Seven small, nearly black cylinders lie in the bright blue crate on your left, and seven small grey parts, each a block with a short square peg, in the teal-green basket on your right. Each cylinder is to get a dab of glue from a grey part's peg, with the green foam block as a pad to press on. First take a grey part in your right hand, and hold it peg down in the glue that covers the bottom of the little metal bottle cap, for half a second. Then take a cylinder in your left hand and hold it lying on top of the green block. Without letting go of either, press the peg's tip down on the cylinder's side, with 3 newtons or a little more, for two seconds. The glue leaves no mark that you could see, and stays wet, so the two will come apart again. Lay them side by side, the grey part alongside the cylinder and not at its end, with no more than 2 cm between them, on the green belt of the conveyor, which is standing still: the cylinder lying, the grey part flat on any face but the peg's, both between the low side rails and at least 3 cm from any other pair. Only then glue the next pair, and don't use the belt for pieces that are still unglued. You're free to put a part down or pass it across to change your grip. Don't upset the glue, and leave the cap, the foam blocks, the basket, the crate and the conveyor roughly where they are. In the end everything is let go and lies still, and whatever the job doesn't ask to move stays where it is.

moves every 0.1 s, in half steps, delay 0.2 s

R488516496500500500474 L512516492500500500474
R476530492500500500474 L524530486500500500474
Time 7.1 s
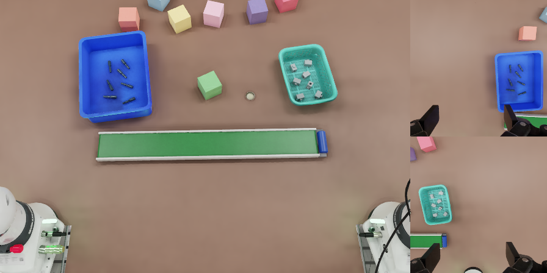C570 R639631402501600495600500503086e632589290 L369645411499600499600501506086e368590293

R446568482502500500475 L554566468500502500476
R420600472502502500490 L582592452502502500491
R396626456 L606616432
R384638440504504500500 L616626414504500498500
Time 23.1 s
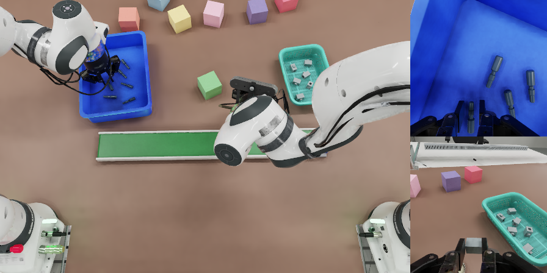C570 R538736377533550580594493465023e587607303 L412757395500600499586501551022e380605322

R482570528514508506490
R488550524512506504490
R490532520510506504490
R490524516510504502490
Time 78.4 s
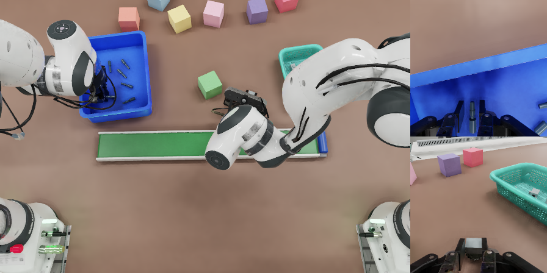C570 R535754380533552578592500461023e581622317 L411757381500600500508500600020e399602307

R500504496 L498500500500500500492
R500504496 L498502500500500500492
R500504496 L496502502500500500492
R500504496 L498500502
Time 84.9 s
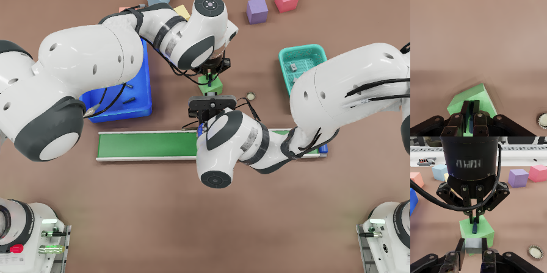C570 R501733369498553585600500503023e585611307 L500744392500600506600500503008e423624312

R500504504 L502510494
R500504508 L502510496
R498508522 L502510496
R498510534 L502510498
R494514544 L502510498
R490516554 L500510498
R484520558 L500510498
R480524558 L500510498
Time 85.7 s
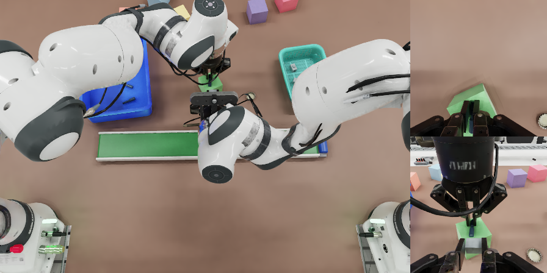C570 R503733373498554584600499502023e586611308 L500744392500600506600500503008e423624312

R478530554 L500510498
R476534548 L500510498
R478536538 L500510498
R478536532 L500510498
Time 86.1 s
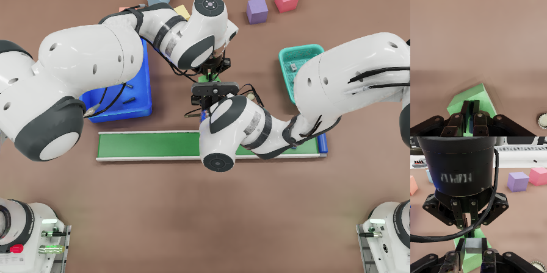C570 R503733379498554584600500503023e586612310 L500744392500600506600500503008e423624312

R478534524 L500510498
R478532520 L500510498
R480528516 L500510498
R480526514 L500510498
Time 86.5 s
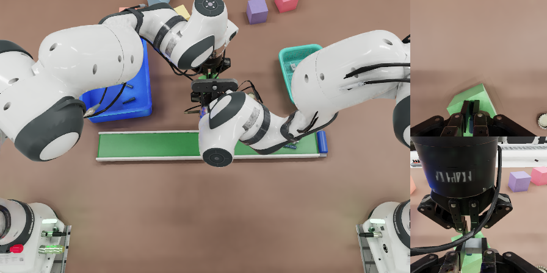C570 R503735382498554584600499502023e586614312 L500744392500600506600500503008e423624312

R482524514 L500510496
R482522514 L500510496
R482522514 L500510496
R484522512 L500510496
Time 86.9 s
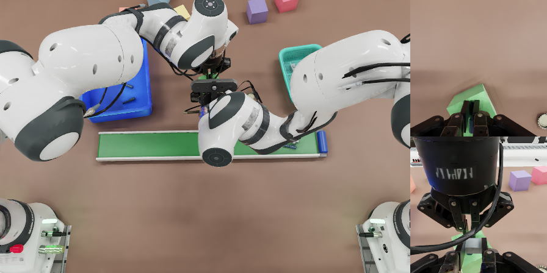C570 R502735382498554584600499503023e585615312 L500744392500600506600500503008e423624312

R486518508 L500510496
R490510504 L500510496
R494500500 L500510496
R498494498 L500510496
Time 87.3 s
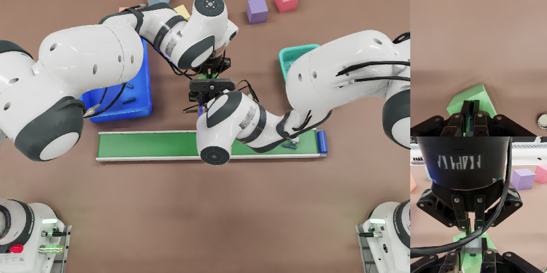C570 R501739384498554584600499503023e584617314 L500744392500600506600500503008e423624312

R502492496 L500510496
R504492496 L500510496
R506492498 L500510496
R508492500 L500510496
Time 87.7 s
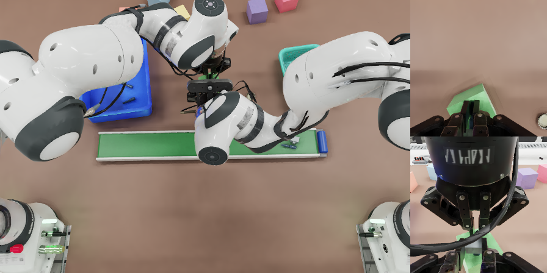C570 R500739384497554584600500503023e583618314 L500744392500600506600500503008e423624312

R508492500 L500510496
R506492498 L498510496
R506492498 L498510496
R506492498 L498510496
R506494498 L498510496
R506496496 L498510496
R506498496 L498510496
R506500496 L500510496
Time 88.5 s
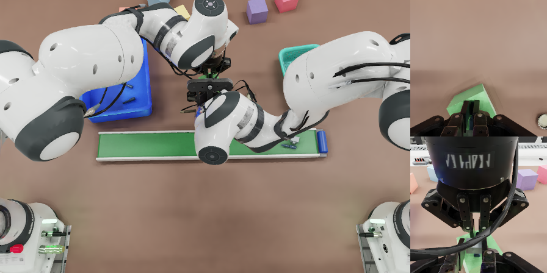C570 R500738384497553585600500503023e583617314 L500744392500600506600500503008e423624312

R504500498 L500510496
R504502498 L498510496
L498510496
L498510496
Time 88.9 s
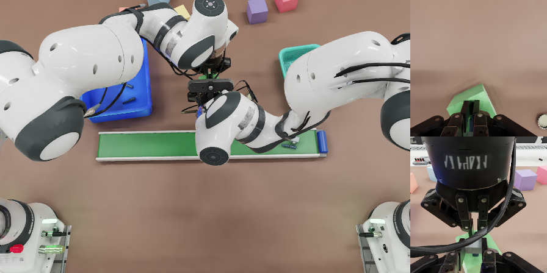C570 R500738384497553585600499504023e583617313 L500744392500600506600500503008e423624312

L498510496
R500502502 L498510496
R500506502 L498510496
R498508502 L498510496
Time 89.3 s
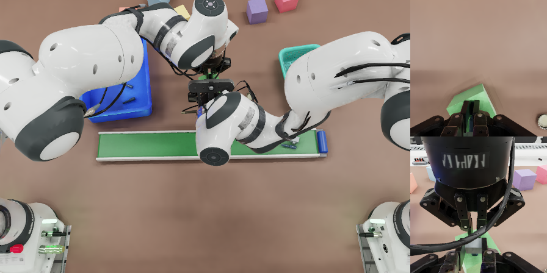C570 R501738384498553585600500503023e583617313 L500744392500600506600500503008e423624312

R498510502 L498510496
R498514502 L498510496
R498514502 L500510496
R496516502 L500510496
R496516502 L498510496
R494514502 L498510496
R494514502 L498510496
R494514502 L498510496
R494514502 L498510496
R494514502 L498510496
R492512502 L498510496
R492510502 L498510496
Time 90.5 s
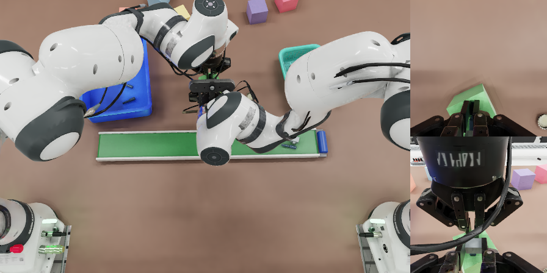C570 R501738384498553585600500503023e583617314 L500744392500600506600500503008e423624312

R492508502 L500510496
R492508502 L500510496
R492508502 L500510496
R492508502 L500510496
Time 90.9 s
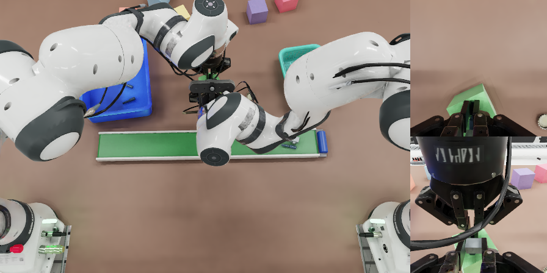C570 R501739384498553585600499503023e583617314 L500744392500600506600500503008e423624312

R494508502 L500510496
R498508500 L500510496
R500506498 L500510496
R500506498 L500510496
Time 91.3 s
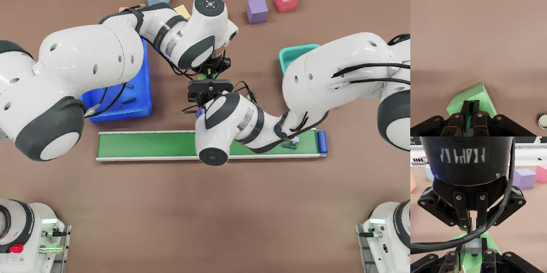C570 R500739384498553585600500503023e583618314 L500744392500600506600500503008e423624313

R502508498 L500510496
R502508498 L500510496
R502510498 L500510496
R502510498 L500510496
R502510498 L500510496
R502510498 L500510496
R502510498 L500510496
R502510498 L500510496
R502510498 L500510496
R502510498 L500510496
R502510498 L500510496
R502510498 L500510496
R502510498 L500510496
R502510498 L500510496
R502510498 L500510496
R502510498 L500510496
R502510498 L500510496
R502510498 L500510496
R502510498 L500510496
R502510498 L500510496
R502512498 L500510496
R502512498 L500510496
R502514498 L500510496
R502514498 L500510496
R502514496 L500510496
R502514496 L500510496
R502514496 L500510496
R502514496 L500510496
R502514496 L500510496
R502514496 L500510496
R502514496 L500510496
R502514496 L500510496
R502514496 L500510496
R502514496 L500510496
R502514496 L500510496
R502514496 L500510496
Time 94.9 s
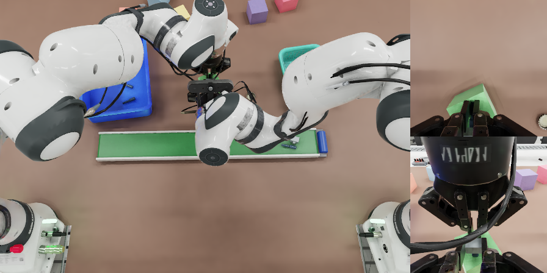C570 R500739384497552585600500503023e582618314 L500744392500600506600500503008e423624313

R502514496 L500510496
R502514496 L500510496
R502514496 L500510496
R502514496 L500510496
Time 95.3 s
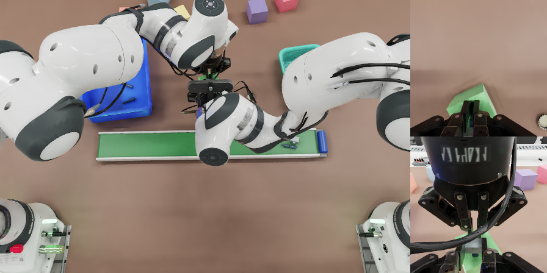C570 R500739384497552585600500503023e582618314 L500744392500600506600500503008e423624313

R502514496 L500510496
R502514496 L500510496
R502514496 L500510496
R502514496 L500510496
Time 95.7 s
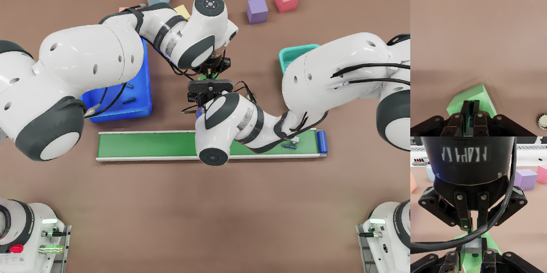C570 R500739384497552585600500503023e582618314 L500744392500600506600500503008e423624313

R502514496 L500510496
R502514496 L500510496
R502514496 L500510496
R502514496 L500510496
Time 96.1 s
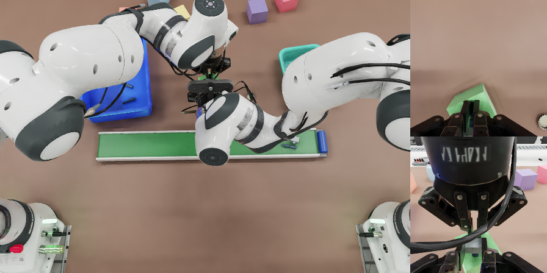C570 R500739384497552585600500503023e582618314 L500744392500600506600500503008e423624313

R502514496 L500510496
R502514496 L500510496
R502514496 L500510496
R502514496 L500510496
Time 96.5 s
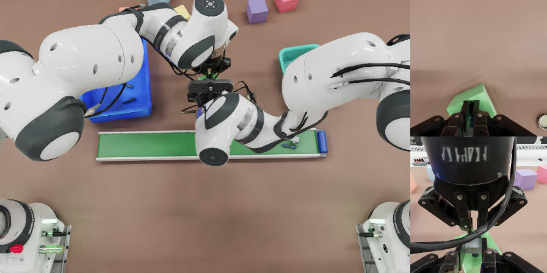C570 R500739384497552585600500503023e582618314 L500744392500600506600500503008e423624313

R502514496 L500510496
R502514496 L500510496
R502514496 L500510496
R502514496 L500510496
R502514496 L500510496
R502514496 L500510496
R502514496 L500510496
R502514496 L500510496
R502514496 L500510496
R502514496 L500510496
R502502496 L500510496
R502490496 L500510496
R502472496 L500508494
R502454494 L500508494
R502444484 L500496496
R506434474 L500482496
R512426452 L498464496
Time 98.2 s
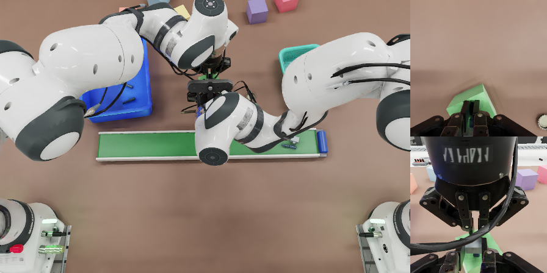C570 R499739384497553585600500503023e583618314 L500744392500600506600500503008e423624313

R518420434498500496490 L498446496
R534426422492488480490 L494434504
R548430416488478464490 L488428510
R564446422486460438490 L484430518
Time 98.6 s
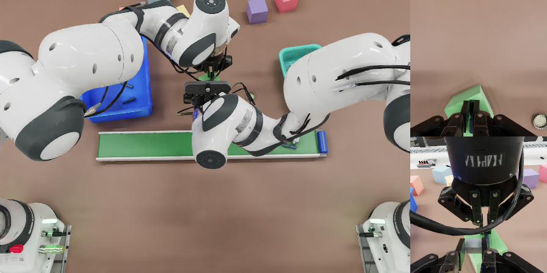C570 R497735379496554584600502504023e584615312 L502742393501600506600499502008e423624313

R574458430486446420490 L480436526
R580472436488436408490 L480450518
R584480438490430404490 L482462510
R584484438490424402490 L486474498
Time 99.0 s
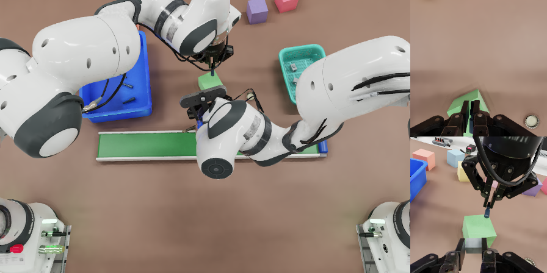C570 R502732368496561579590469529023e588608306 L502734398501600506600499503008e422624314

R584484438490422402490 L488480490
R584482438490418404490 L488484488
R582478440488416406490 L488484488
R582478440488414410490 L490484490
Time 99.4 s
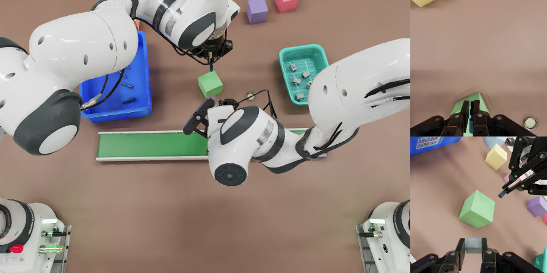C570 R508735360496566575554438558023e591605304 L501733400501600506600499503008e422624315

R582476440488412412490 L492484492
R584478440488410414490 L494486492
R584478440488408416490 L496490492
R584478442488406418490 L498496492
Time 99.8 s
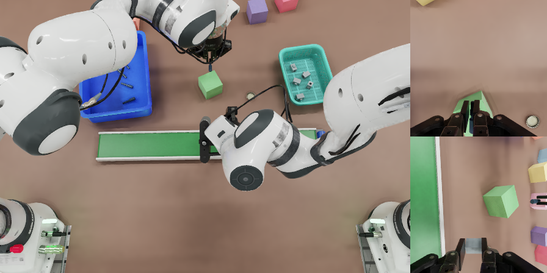C570 R517738351496574567484434573023e596601300 L500731399500600505600500503008e421623314

R582480442490406420490 L498502492
R582480444490404424490 L496504494
R580480442490402426490 L496504496
R578482446492404430490
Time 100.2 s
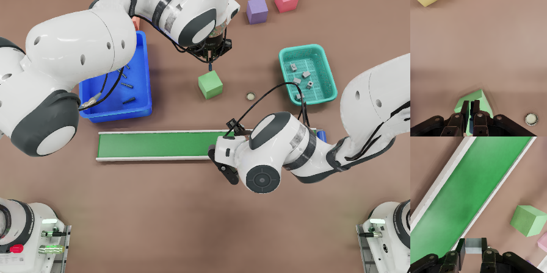C570 R523740343496580559433454558023e600597297 L500731399499600505600500503008e421623314

R576484450494408434490
R568490462498426448490
R558494470500444460490 L504500502
R546498482502466476490 L504504502
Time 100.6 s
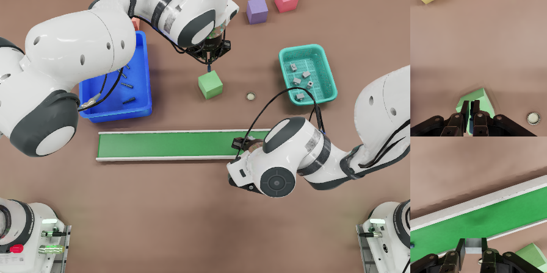C570 R531743334498585553403486518023e603595294 L499731398499600504600501503008e421622314

R534500492502480486490 L504508502
R524498500504490494490 L504512502
R518498504504492496490 L504514504
R516496504504494496490 L504512504
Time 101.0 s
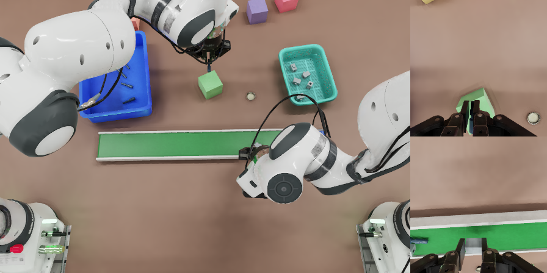C570 R536746331499586552400498502023e604595293 L499731398499600504600501503008e421622313

R514496504 L506510504
R514494506 L506508504
R514490506 L508508506
R514490508 L508506506
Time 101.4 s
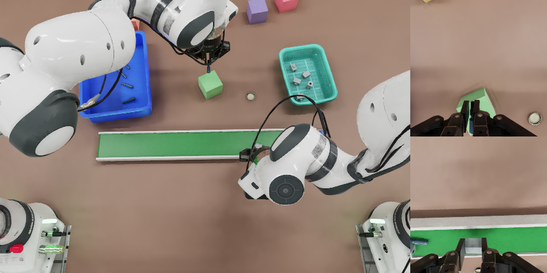C570 R536747330499586552400499499023e604595294 L499732398499600504600501503008e421622313

R514488508 L506506504
R512488506 L506508504
R510488504 L504508502
R508488504 L504508502
